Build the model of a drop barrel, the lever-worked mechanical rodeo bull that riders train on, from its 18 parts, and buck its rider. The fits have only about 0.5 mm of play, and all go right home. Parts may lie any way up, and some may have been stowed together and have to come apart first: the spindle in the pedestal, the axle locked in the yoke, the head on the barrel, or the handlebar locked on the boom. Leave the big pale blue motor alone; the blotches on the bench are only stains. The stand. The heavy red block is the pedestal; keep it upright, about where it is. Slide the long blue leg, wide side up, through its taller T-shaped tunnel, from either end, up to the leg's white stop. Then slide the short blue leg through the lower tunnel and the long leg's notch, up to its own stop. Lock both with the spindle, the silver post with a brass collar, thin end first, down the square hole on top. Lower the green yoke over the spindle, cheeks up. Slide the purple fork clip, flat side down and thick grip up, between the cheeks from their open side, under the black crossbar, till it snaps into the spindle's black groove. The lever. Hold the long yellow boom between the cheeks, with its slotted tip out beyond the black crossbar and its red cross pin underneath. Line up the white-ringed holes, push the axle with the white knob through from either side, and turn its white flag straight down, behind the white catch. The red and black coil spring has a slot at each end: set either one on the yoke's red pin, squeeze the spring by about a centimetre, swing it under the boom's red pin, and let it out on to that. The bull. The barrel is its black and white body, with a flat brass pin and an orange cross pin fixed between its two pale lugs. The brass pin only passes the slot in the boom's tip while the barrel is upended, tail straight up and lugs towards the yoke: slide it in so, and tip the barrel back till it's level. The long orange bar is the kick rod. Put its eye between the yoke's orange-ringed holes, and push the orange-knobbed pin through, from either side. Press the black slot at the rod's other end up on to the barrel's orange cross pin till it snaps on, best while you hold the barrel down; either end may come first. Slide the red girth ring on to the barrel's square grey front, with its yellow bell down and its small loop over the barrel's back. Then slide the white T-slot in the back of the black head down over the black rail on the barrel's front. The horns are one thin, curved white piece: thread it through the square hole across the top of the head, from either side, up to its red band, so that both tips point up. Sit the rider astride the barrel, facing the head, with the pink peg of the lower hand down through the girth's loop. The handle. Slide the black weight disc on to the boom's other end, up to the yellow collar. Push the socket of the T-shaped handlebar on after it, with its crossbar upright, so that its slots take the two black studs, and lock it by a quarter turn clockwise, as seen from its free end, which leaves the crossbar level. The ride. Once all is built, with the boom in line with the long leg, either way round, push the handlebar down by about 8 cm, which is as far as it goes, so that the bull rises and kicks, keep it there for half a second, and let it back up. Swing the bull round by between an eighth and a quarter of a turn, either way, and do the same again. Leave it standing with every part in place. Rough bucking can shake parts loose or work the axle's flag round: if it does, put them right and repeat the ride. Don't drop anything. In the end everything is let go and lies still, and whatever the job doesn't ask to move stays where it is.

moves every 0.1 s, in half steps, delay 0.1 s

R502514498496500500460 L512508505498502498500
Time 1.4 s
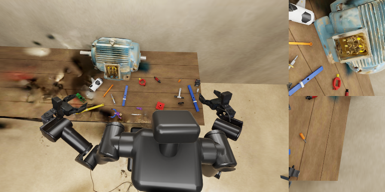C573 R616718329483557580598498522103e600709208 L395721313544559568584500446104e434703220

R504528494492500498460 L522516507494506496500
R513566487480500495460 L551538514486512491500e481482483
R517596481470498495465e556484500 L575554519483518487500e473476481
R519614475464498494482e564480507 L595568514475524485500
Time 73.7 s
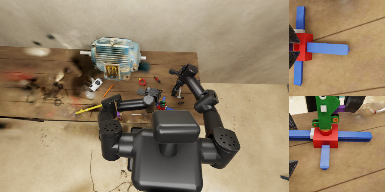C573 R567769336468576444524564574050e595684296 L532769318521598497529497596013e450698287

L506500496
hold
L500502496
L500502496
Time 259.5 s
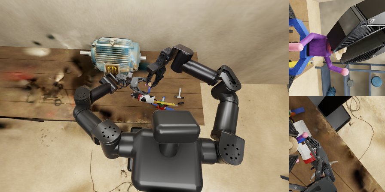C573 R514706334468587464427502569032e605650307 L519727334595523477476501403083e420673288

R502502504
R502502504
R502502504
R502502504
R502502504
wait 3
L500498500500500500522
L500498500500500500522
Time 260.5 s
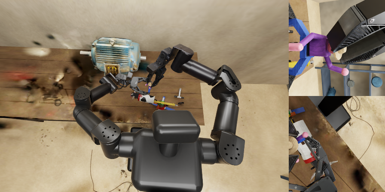C573 R514706335468587464427502569032e605650307 L519727335595523477476501403083e420673288

L500500500500500500519
R500498496 L498502500500500500510
R500498496 L496502500
R498498496 L496504502
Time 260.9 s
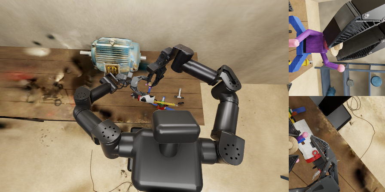C573 R515707335468588464428502569032e605650307 L520726334595523477476502403104e420672288

R498498496 L498504502
R498498496 L498504502
R498498496 L492502502
R498498496 L484500503
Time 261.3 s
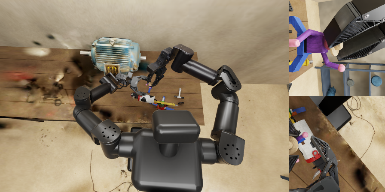C573 R515707335468588464428502569032e605650307 L519726334595523476475502403104e420672288

R498498496 L464496510
L447492516
R492504492 L425498517504498510500
R485508483e496492502 L409502512505500518500
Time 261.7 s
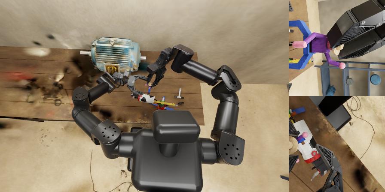C573 R514707335468588464428502569032e604650307 L510725335594525476475502403104e417670286

R468522459498498500490e492498504 L387510509509502530500
R457532440 L376516505512504539500
R459544438500496496490 L372512502512504541500
R468554449 L376512501510504538500
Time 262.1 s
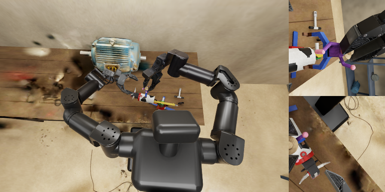C573 R508712327468588464428502569032e603651307 L490728336585546475471502404104e410663282

R483548473 L400508502509504532500
R497536488 L418506500509502526500
R500522498 L446504500505500516500
R500514500 L464504500502500510500
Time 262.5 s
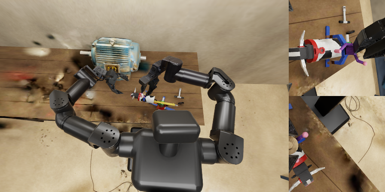C573 R505720322469588464427503568032e601654307 L471729335573564476467502406104e406656277

R500508500 L482506497500500506500
L490504500
L494504500
L496504500
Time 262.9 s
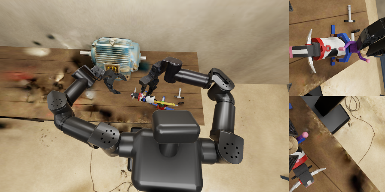C573 R505721322469588463427503568032e601655307 L468729335571567476467502406104e405655276

L496504500
L496504498
L496504498
L496504500
L496504500
L498504500
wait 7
R500508504498500502490
R498516508496500502490
R500522506
R502522500
